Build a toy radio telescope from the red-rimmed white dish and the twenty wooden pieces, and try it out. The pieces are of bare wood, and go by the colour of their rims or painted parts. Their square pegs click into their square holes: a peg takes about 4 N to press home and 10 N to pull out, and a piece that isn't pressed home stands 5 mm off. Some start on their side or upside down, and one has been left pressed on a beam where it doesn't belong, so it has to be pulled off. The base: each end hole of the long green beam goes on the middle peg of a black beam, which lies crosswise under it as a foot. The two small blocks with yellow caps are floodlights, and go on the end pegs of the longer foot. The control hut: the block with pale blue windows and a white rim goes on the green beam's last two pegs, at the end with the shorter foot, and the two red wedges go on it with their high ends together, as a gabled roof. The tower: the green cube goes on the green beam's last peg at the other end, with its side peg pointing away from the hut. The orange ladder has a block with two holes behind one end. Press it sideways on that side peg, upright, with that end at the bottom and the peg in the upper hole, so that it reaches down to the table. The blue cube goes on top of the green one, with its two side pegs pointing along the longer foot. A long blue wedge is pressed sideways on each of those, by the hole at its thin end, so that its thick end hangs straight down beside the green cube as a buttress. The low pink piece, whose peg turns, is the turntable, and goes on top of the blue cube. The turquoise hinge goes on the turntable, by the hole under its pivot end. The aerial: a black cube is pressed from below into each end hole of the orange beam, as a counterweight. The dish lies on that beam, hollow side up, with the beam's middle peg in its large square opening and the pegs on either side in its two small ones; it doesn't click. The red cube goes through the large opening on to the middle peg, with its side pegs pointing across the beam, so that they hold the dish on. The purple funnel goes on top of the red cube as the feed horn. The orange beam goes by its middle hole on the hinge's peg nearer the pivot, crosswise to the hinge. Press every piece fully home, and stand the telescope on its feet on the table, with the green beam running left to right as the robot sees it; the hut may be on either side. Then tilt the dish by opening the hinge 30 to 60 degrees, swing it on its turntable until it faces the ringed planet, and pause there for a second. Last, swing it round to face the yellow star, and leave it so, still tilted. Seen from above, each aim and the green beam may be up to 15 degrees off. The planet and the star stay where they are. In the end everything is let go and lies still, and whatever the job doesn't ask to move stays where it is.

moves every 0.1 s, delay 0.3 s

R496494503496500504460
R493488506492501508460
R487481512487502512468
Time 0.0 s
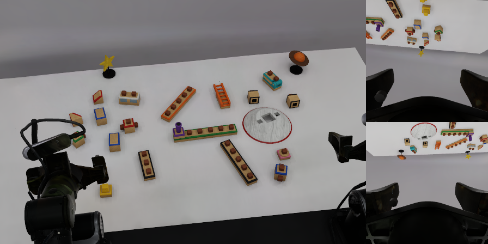C547 R586682417471542586405490472100 L441690402493555584401509485099

R482477516484502515487
R478476521483502517500
R477476524482503518500
R475478528482504517500
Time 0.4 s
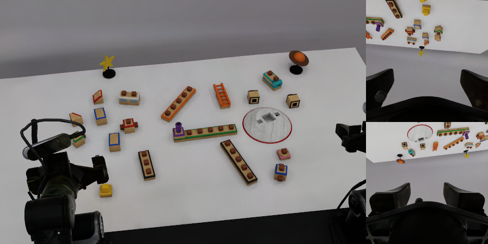C547 R583677420468549581406478476055 L441690402493555584401509485099

R474480531481505517500
R472483534482505515500
R471486535481506515500
R479491525487504511500
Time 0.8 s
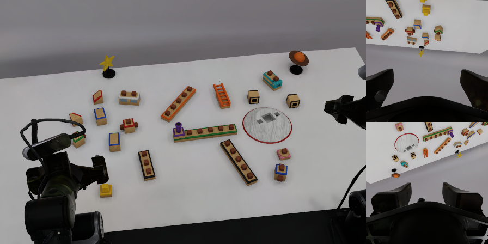C547 R576670427461560570411456487054 L441690402493555584401509485099

R478494526488505510500
R475495528487505510500
R479496526489505508500
R478499528488505508500
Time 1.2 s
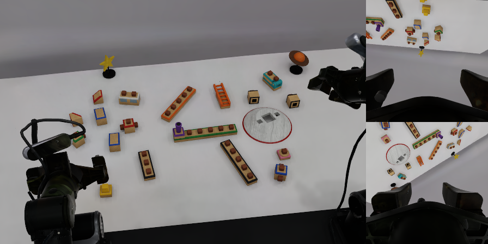C547 R568667436456566561417444501054 L441690402493555584401509485099

R474501530486505509500
R476502527488505508500
R474505527487506508500
R472508529486506508500
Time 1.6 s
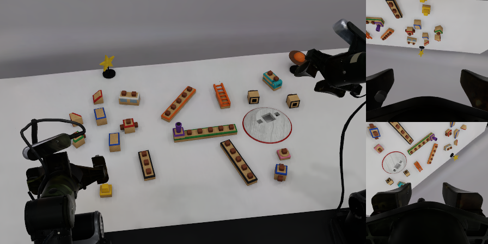C547 R561667445454571553423438515054 L441690402493555584401509485099

R474506527488506507500
R473510528487507507500
R472513528486507507500
R473514527487507507500
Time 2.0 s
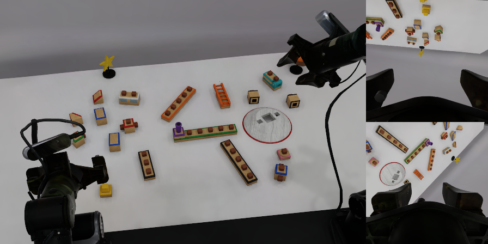C547 R553670453452576544429437531054 L441690402493555584401509485099

R472517526487507506500
R471519526487507506500
R471519525487507505500
R471522524487508505500
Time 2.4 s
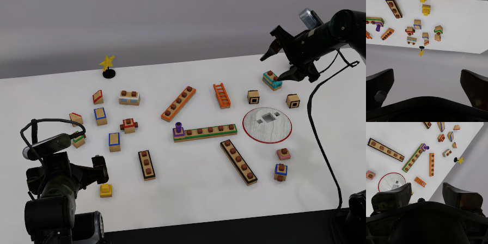C547 R545675462450579535435439546054 L441690402493555584401509485099

R471524523486508505500
R471526523486508505500
R471528522486508504500
R472530520487509504500
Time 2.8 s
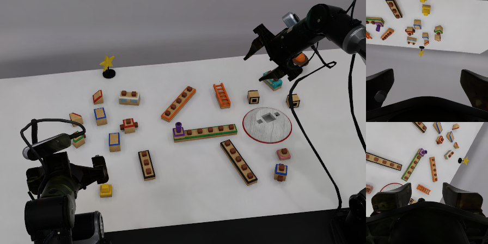C547 R537683469449582527442445560054 L441690402493555584401509485099

R472532519487509503500
R480522513491506503500
R480523512491506502500
R478526512490507502500
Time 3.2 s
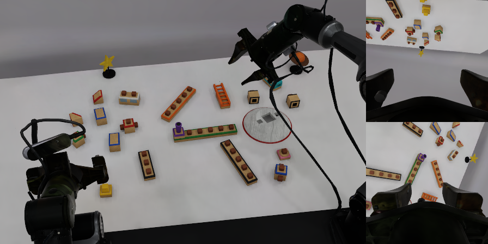C547 R528693476449584519450454573054 L441690402493555584401509485099

R475532513488508502500
R480526509490506502500
R481528508491507502500
R480530509491507502500
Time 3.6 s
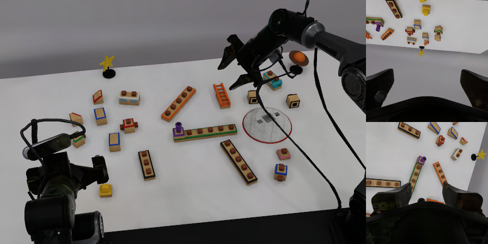C547 R522702480449585513457462582054 L441690402493555584401509485099

R477535510489508502500
R482528507491506501500
R483529505491507501500
R482532504490507501500
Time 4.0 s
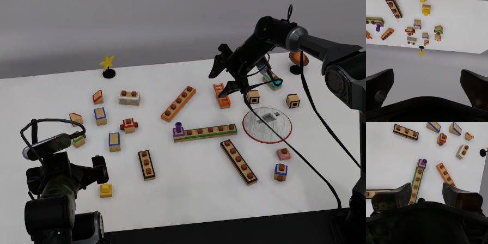C547 R516712483449586507463471588054 L441690402493555584401509485099

R479537504489508501500
R484530503491507500500
R485531501491507500500
R485531501491507500500
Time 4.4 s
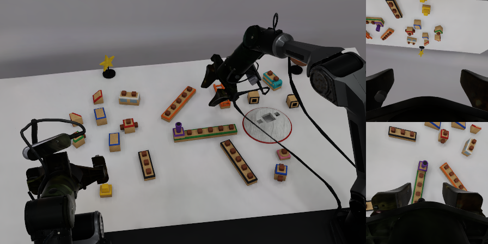C547 R511722484449586501470481593054 L441690402493555584401509485099

R485532501491507500500
R486531499492506500500
R490520499495504500500
R492515500497503500500
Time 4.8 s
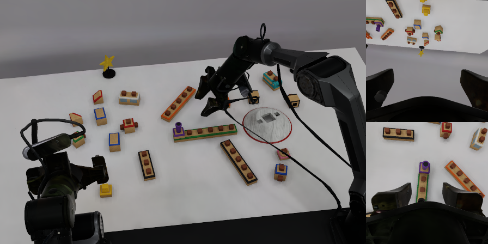C547 R507733484450587496477491597054 L441690402493555584401509485099

R493513500498503500500
R493513500498503501500
R493513499497502501500
R494512499498502501500
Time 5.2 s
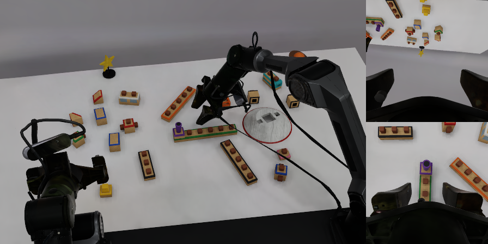C547 R505739484451587494480496598054 L441690402493555584401509485099

R494510499
R494510499498501500500
R495510499
R496509498
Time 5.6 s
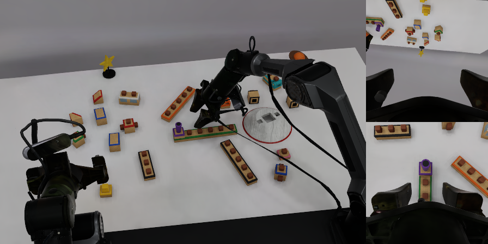C547 R504743484451587494482497598054 L441690402493555584401509485099

R497506498
R497503498
R497502498
R497501498
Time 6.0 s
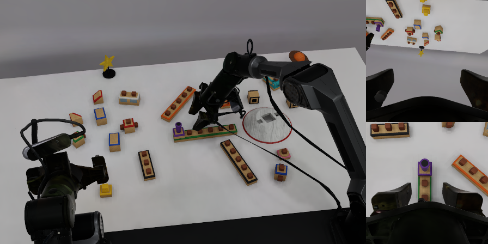C547 R504745484451587493482498598054 L441690402493555584401509485099

R497501498
R498501499
hold
hold
hold
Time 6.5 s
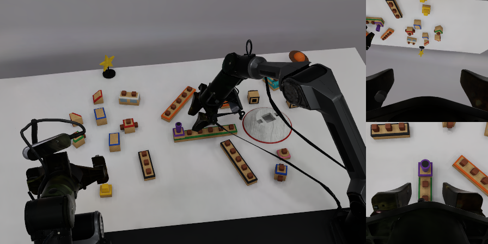C547 R503746484451587492482499598054 L441690402493555584401509485099

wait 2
R497509498499501500500
R494516497
R492521497
R494516498499500500500
R495512500
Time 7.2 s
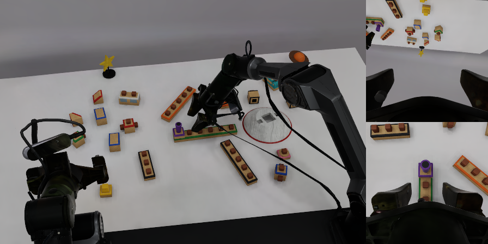C547 R502748483451587492483500599054 L441690402493555584401509485099

R496509501
R497509501
R498509501
R498508501
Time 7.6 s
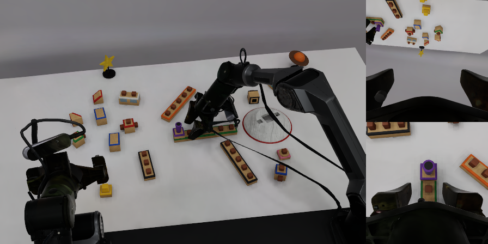C547 R500753482451587490483502599054 L441690402493555584401509485099

R498508502
R498508502
R498507502
R498504501
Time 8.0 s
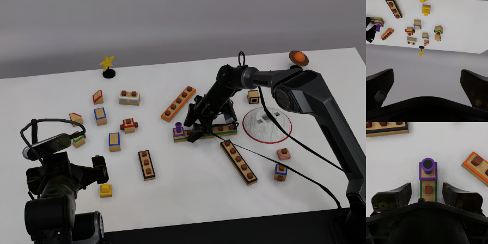C547 R500756482451587490484502599054 L441690402493555584401509485099

R499501501
hold
hold
hold
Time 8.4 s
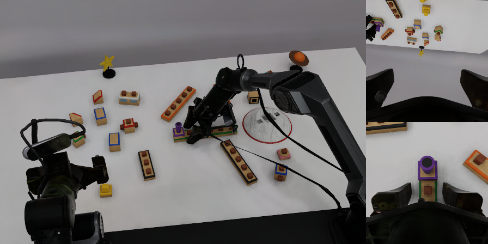C547 R499758482451587490484502599054 L441690402493555584401509485099

hold
hold
hold
R500500500500500500460 L500500500500500500460
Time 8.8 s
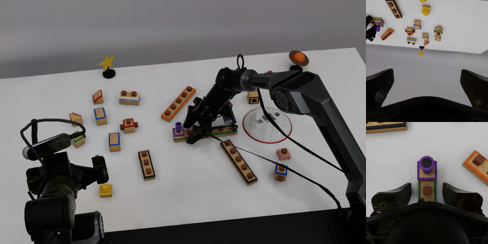C547 R499758482451587491484501599054 L441690402493555584401509485099

R500500500500500500460 L500500500500500500460
R500500500500500500460 L500500500500500500470
R500500500500500500470 L500500500500500500489
R500500500500500500470
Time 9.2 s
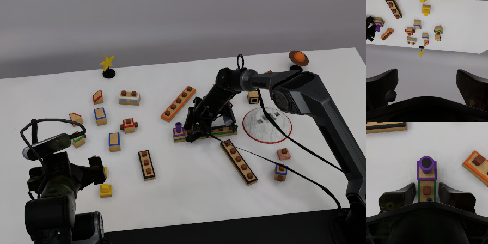C547 R499758482451587491483501599031 L441690402493555584401509485068

R500500500500500500470
hold
hold
R500486500 L503497509501500495500
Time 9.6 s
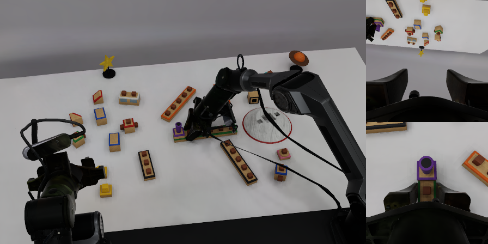C547 R499758482451587491483501599031 L441690402493555584401509485057

R500473500 L505493518502499490500
R501466503506502498490 L509489530503498482500
R502464507512504497490 L513487538503497477500
R504474508518505496490 L518488542503497474500
R505485510521506496490 L520490542503497473500
R506489509523505497490 L522492542502497473500
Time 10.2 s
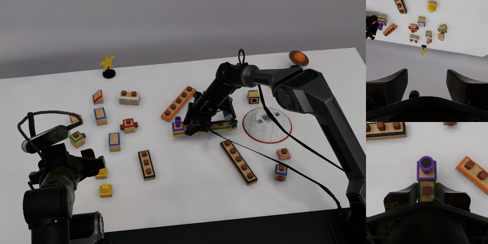C547 R499749483451587496485496599031 L442688409498554584404522484057

R506487509523504499490 L524494541501496473500
R505481508524503501490 L525497540500496473500
R503476507525502502490 L527499539499495473500
R501472503525500503490 L527502537499494474500
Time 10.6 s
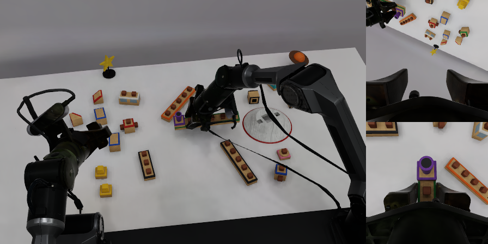C547 R500746485455587518490475596031 L449685422511552585414548482057

R500469500525498504490 L528504536498494475500
R499466495525496506490 L530507534497495475500
R498463492525495507490 L531509532497495475500
R496460487524494509490 L532511530496495475500
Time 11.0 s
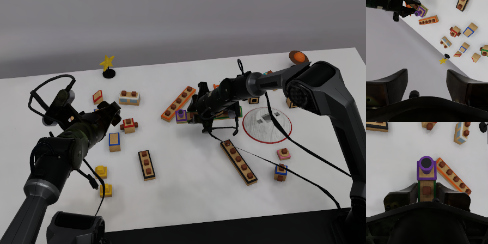C547 R501740485453579540492451587031 L457686434522549584434571476057

R494458484523492511490 L534513528495495474500
R494457479522491511490 L535515525495494474500
R494457475521490512490 L535517523494494475500
R495468482515493509490 L523511515496495482500
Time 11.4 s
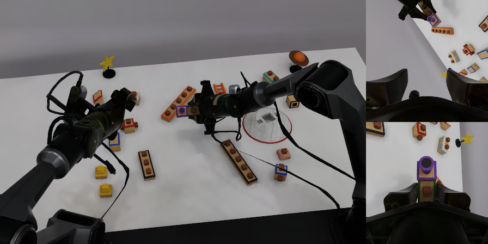C547 R501730481445563555492431572031 L467690444530547583455584469057

R495471482512493508490 L523514513496495483500
R496473481511493508490 L527516514495495481500
R497478485508494507490 L522514511496496485500
R497484492506496505490 L522514508496496485500
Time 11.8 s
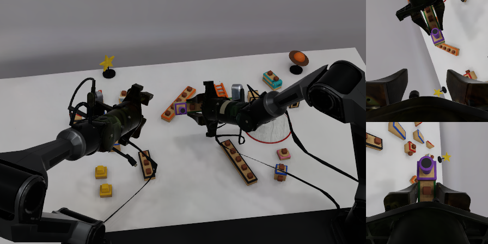C547 R500720474435548560494419558031 L476695450536546581476589461057

R497490497503498503490 L521514506496497487500
R498492498502499502490 L521516506495497486500
R498493498 L515512505497497489500
R498493498 L512509506498498493500
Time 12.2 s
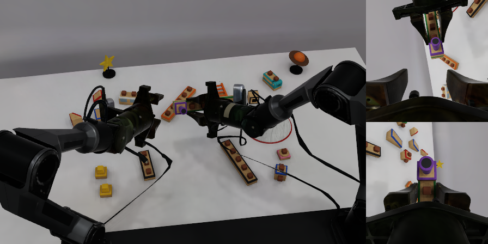C547 R500716471431541560496416554031 L484700453540544580492589455057

R499495499 L510507507500500496500
R499497499 L509507508500500497500
L509504509500500497500
L509501509501500497500
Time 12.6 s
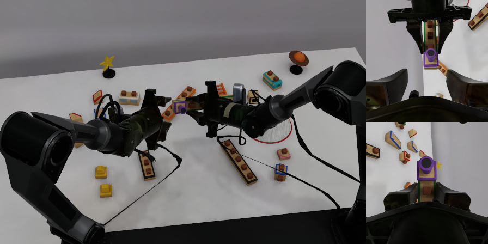C547 R500715471431540560497415553031 L488705455542544580502587451057

L509500508501500497500
L508501508501500497500
L508501508
L507499506
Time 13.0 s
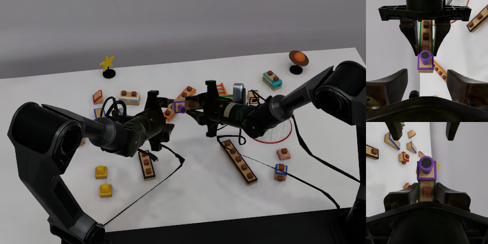C547 R500715471430539560497415552031 L489707457542544579505586449057

L505497504
L504496503
L504496503
L504496503
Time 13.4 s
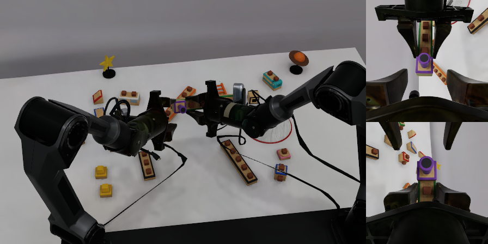C547 R500715471430539560497415552031 L491708458543544579506586449057

L503497503
L502497502
L502498501
hold
hold
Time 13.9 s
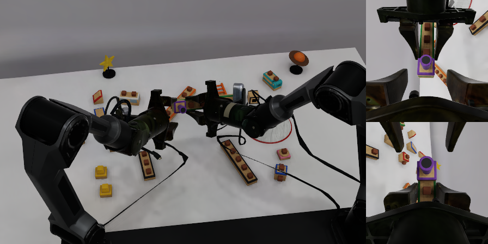C547 R500715470430539560497415552031 L491708459543543579506586450057

hold
hold
L502503505
L505506510499502501500
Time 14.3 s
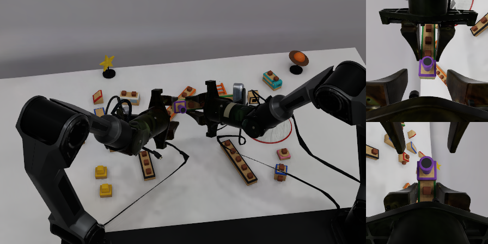C547 R500715470430539560497415552031 L492707459543542580506587450057

L506507512
L505506512
L504506510
L503505509
L501503507
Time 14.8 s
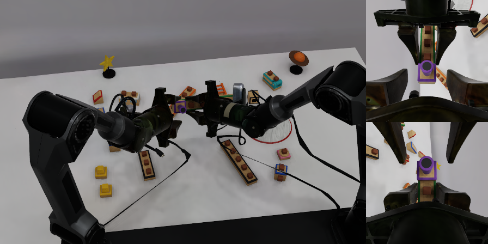C547 R500715470430539560497415552031 L494709462545543578505586449057

L501503507
L501503507
L501503506
L500502506
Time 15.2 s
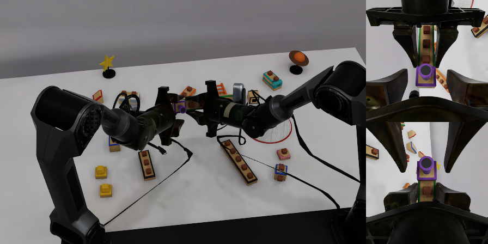C547 R500715470430539560497415552031 L495711464545544578504586449057

L500502506
L500501504
L499500502
L498500501
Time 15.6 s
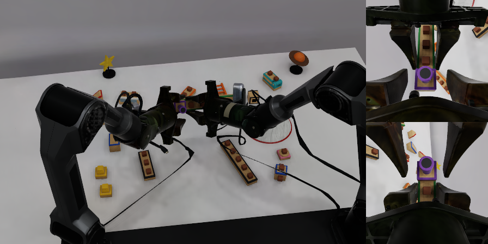C547 R500715470430539560497415552031 L496712466545544578504586449057

L498500501
L498500501
L498500501
L498500501
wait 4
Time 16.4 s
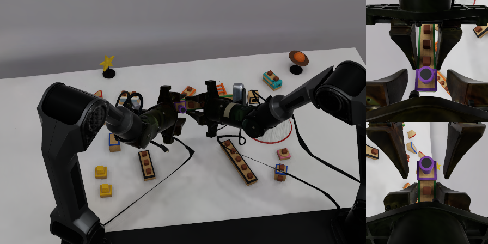C547 R500715470430539560497415552031 L496712466544544578505586449057

L500500500500500501460
L500500500500500501460
L500500500500500501460
L499500500500500501471
L499500500500500501471
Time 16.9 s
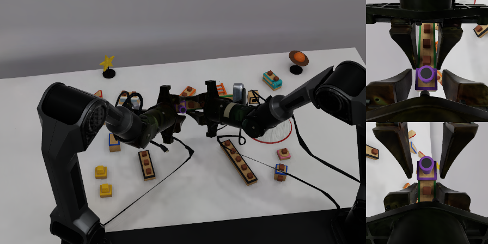C547 R500715470430539560497415552031 L496712466545544578504586450030

L499500500500500501471
R506507506499502498490 L505495497502502500490
R511515511497504497490 L511490495503504500490
R515522514495506496490 L516486493505506499490
R520528519494508495490 L522481491506508499490
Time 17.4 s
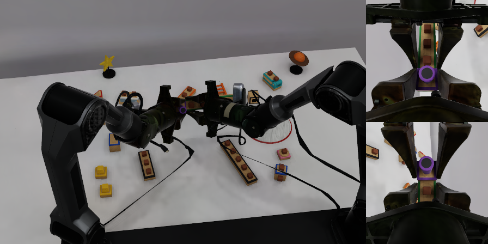C547 R500715470430539560497415552031 L496712466544544578504586450030

R524534523492509494490 L526478489507509498490
R529540526491511493490 L530474487508511498490
R528538525491511493490 L528474487508510498490
R528537524491511493490 L528474488508510497490
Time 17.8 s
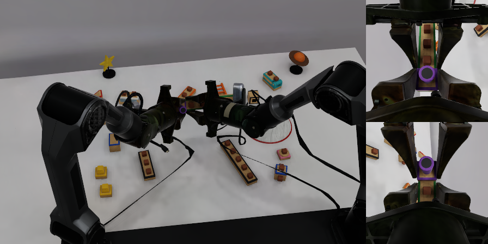C547 R500715471430539560497415552031 L496712466544544578503586450030

R521529519493508494490 L522478487507508498490
R516522515495506495490 L518481486505506498490
R512518513496504496490 L515483486504505498490
R513519513496505496490 L516484487504505498490
